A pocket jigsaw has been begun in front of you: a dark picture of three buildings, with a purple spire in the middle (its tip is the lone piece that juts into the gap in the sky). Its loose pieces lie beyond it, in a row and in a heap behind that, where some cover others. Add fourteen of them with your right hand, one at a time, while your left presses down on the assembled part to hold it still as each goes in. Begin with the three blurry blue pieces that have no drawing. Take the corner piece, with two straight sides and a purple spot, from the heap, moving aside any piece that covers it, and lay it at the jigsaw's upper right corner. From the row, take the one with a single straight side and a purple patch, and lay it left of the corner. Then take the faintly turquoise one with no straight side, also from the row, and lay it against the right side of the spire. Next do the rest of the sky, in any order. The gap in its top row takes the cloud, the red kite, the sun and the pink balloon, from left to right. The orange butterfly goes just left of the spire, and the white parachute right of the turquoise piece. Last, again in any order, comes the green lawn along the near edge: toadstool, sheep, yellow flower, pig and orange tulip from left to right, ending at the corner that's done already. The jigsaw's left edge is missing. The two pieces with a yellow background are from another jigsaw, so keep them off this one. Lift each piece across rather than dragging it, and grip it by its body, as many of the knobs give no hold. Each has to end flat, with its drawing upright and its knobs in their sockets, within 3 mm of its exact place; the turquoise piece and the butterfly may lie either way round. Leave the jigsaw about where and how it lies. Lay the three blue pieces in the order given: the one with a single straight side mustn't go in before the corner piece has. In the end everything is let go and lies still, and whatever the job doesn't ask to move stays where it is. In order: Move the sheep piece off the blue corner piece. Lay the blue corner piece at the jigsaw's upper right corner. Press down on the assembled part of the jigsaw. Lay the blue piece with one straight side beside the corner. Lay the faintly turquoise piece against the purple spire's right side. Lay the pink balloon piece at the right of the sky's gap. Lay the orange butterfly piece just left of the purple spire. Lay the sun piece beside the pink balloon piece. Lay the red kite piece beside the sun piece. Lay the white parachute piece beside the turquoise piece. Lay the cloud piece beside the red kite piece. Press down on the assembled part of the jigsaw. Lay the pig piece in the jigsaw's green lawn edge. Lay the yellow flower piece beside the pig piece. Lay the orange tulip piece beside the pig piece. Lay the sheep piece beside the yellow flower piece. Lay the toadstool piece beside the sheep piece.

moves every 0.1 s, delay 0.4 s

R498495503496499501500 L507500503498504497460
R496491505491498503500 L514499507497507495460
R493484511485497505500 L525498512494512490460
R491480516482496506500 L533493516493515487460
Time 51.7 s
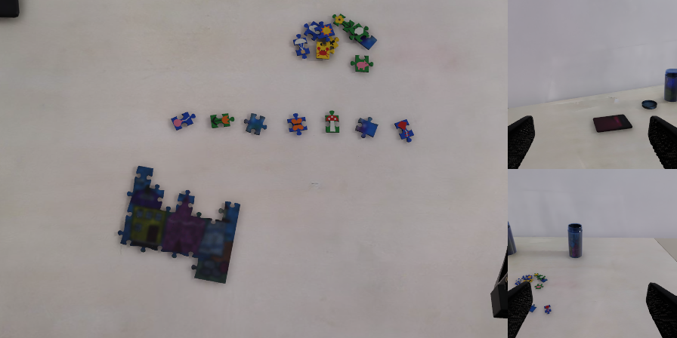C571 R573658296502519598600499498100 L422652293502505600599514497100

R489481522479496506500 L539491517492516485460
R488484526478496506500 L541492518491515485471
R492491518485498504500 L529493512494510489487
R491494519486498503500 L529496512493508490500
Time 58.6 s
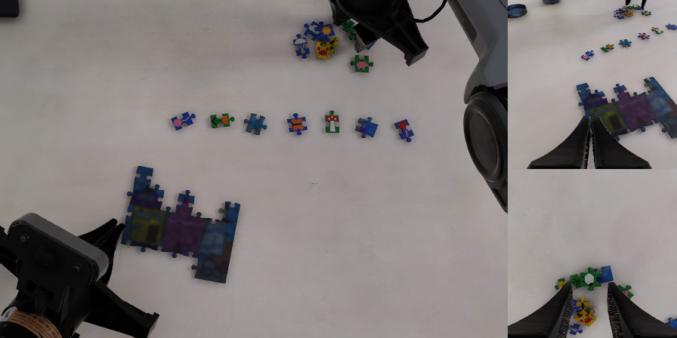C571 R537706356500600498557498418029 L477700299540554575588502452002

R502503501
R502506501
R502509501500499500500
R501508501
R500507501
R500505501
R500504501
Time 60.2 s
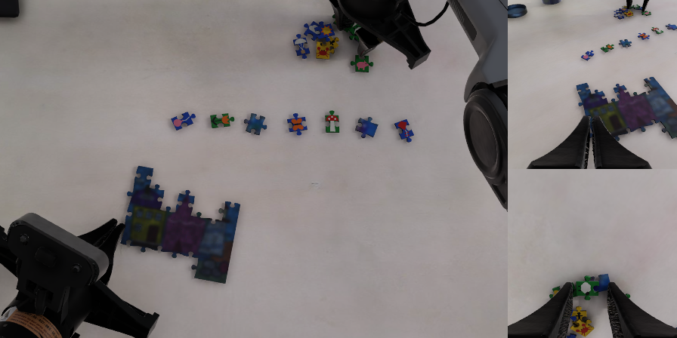C571 R538709356501600497557498418029 L477700299540554575588502452002

R500500500500500499495
R500500500500500500495
R500500499500500500495
R500498500500500500505
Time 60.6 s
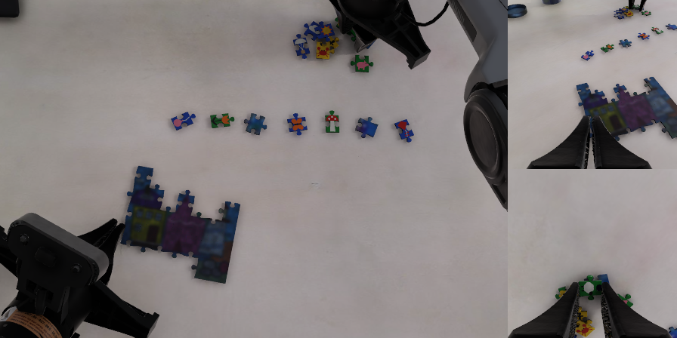C571 R538709356500600498557498418018 L477700299540554575588502452002

R500495500
R500489500
R499484500501500500500
R499485501
R499486502
R499488502
R499489502
R499489502
R499492502
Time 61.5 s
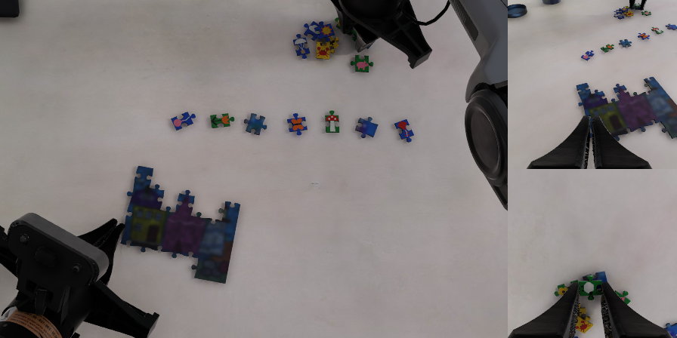C571 R538708356501600497557497418018 L477700299540554575588502452002

R499495502
R500498501
hold
hold
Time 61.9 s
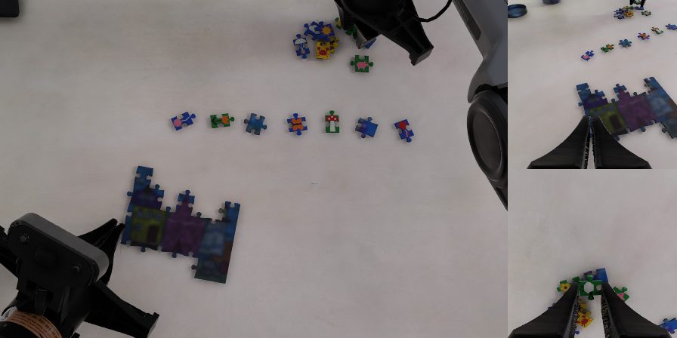C571 R538706356500600498557498418018 L477700299540554575588502452002

hold
R500500499500477499500
R500500499500453499500
R500500499500435499500
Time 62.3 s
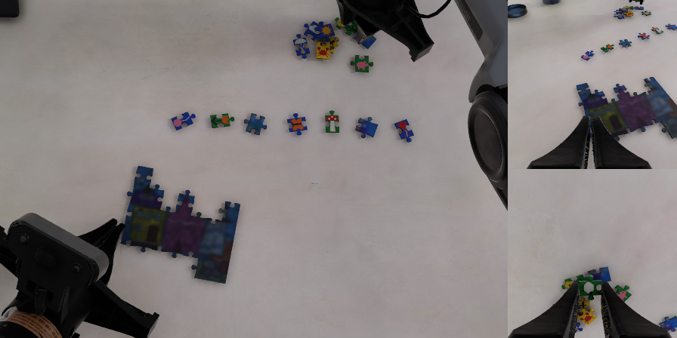C571 R538705357500600499557499418018 L477700299540554575588502452002

R500501499500429499500
R498498495501444500500
R495494492501460501500
R490494483501472501500
R486496477501476501500
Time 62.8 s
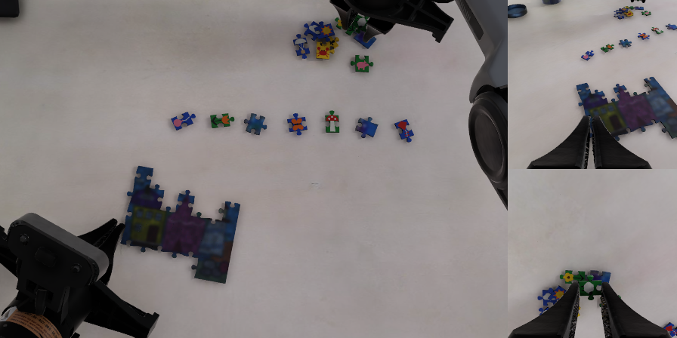C571 R538704357500600498589499455018 L477700299540554575588502452002

R488500483501484501500
R487503484501486501500
R489505485502487501500
R490506485502487501500
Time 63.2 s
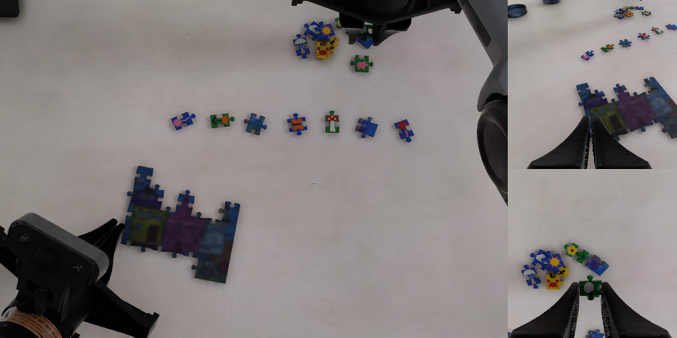C571 R538701352501600497600499500018 L477700299540554575588502452002

R491505490502490501500
R492506493502488501500
R494507494502487501500
R495508495502486501500
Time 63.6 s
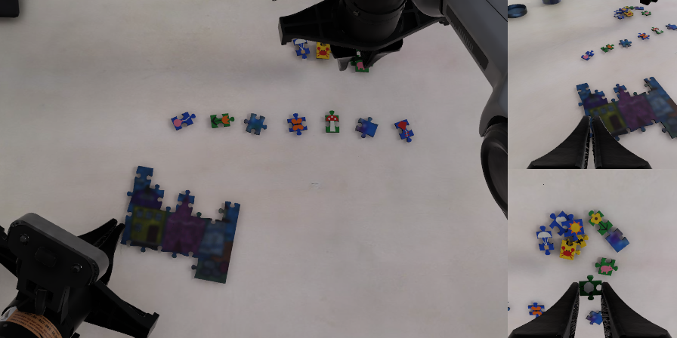C571 R535701345502600496599499517018 L477700299540554575588502452002

R496509498502486501500
R496510500502486501500
R497511502502486501500
R497511502501489501500
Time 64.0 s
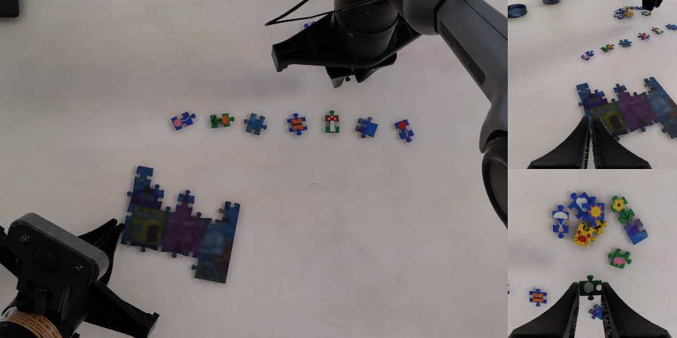C571 R533702341502600496596499529018 L477700299540554575588502452002

R498509502501493500500
R498509501501496500500
R498509501
R498509501
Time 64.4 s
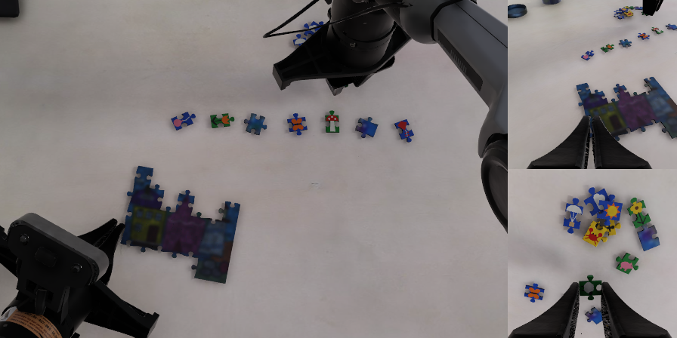C571 R533704341502600497590499543018 L477700299540554575588502452002

R499509500
R499509500
R499507500
R500504500
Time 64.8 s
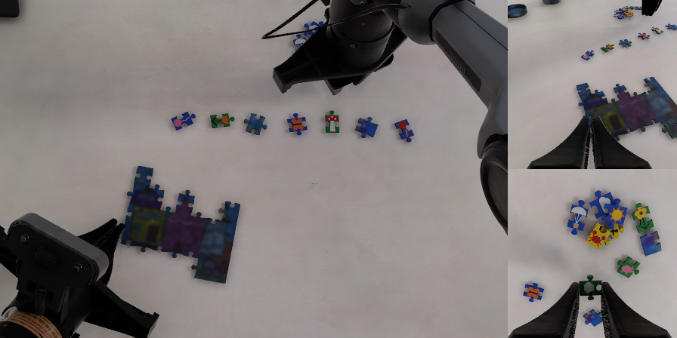C571 R532704341502600498588499547018 L477700299540554575588502452002

hold
hold
hold
hold
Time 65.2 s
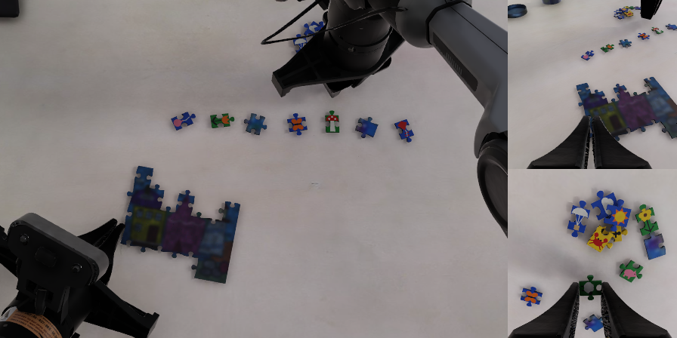C571 R532706341502600498588499547018 L477700299540554575588502452002

R499503500
R499506500
R498508500
R498508499
R498506499
R499504500
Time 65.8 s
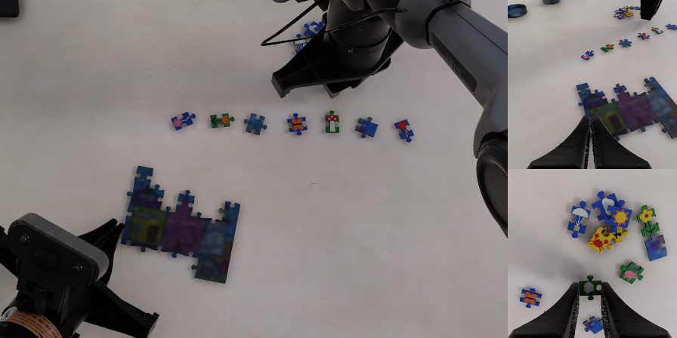C571 R532706341502600499588499548018 L477700299540554575588502452002

hold
hold
hold
hold
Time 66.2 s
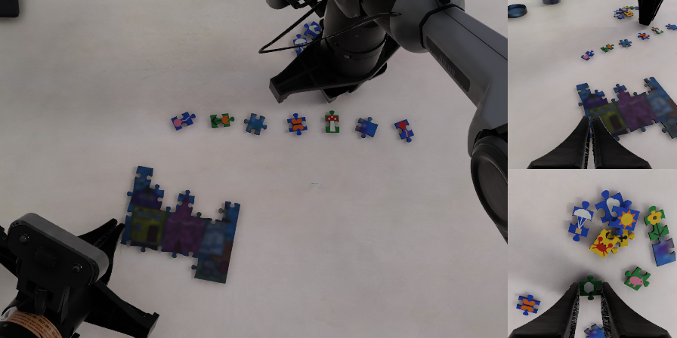C571 R532709341502600498588499548018 L477700299540554575588502452002

R500500500500501500514
R500500500500501500506
hold
hold
hold
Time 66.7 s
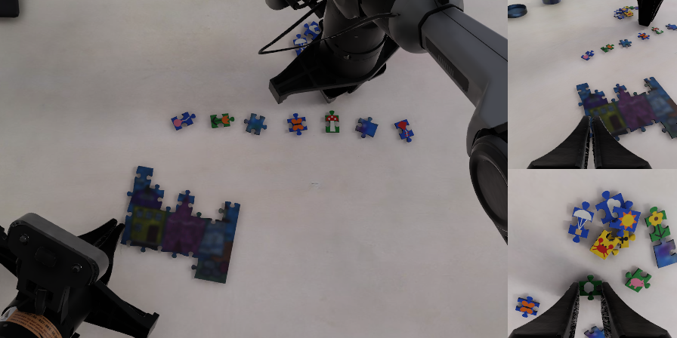C571 R532709341502600498588499548020 L477700299540554575588502452002

hold
hold
R500497500
R500495500
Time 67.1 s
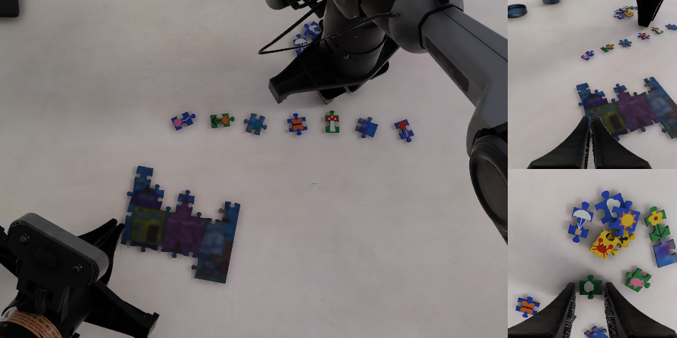C571 R532709341502600498588499548024 L477700299540554575588502452002

R500489500
R500483500
R503480507501494501500
R506477514501489501500
R512481524501486501500
R515486528500488500500
R516493526499490500500
R514497521498492500500
R510498512499495500500
